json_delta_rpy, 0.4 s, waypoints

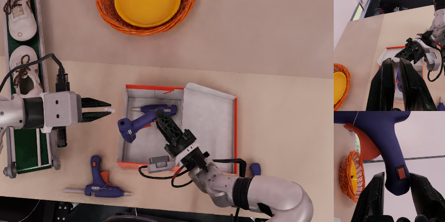R 323 22 221, 68 73 12, -5 -12 99, 27. L 267 103 396, 33 -82 -46, -93 -21 -30, 6. Camera 78 -32 1002, 32 5 -95, 14 -99 0

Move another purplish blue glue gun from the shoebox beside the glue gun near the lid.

{"right": {"position": {"x": -5.3, "y": -2.4, "z": 14.4}, "rotation": {"roll": -2.4, "pitch": -7.1, "yaw": 5.2}, "grip": 0.00}, "left": {"position": {"x": -4.0, "y": -5.6, "z": 5.3}, "rotation": {"roll": -5.9, "pitch": 1.2, "yaw": 1.9}, "grip": 0.00}}
